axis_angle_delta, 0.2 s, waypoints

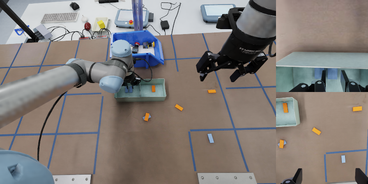R 424 -250 339, -11 0 -99, -9 -100 1, 89. L 568 61 43, 0 0 -100, -2 -100 0, 28. Camera 226 -14 696, 42 4 -91, -2 -100 -5

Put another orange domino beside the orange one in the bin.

left position: -0.2 1.1 7.7; rotation: -0.13 -0.99 0.01 0.1; gripper: 6.8
